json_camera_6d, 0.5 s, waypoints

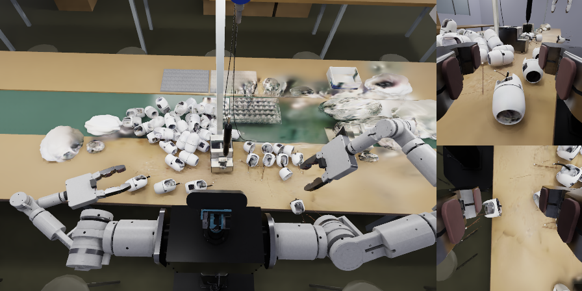R 425 157 1267, -35 48 80, 2 -85 52, 101. L -485 164 1380, 90 -29 31, 41 78 -46, 101. Camera 1415, 2 -52 -85
{"right": {"position": [0.425, 0.157, 1.267], "rotation": [-0.937, -0.198, -0.287, 0.020, -0.852, 0.523], "gripper": 0.101}, "left": {"position": [-0.485, 0.164, 1.380], "rotation": [0.108, -0.547, -0.830, 0.412, 0.785, -0.463], "gripper": 0.101}}

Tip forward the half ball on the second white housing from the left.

{"done": true}
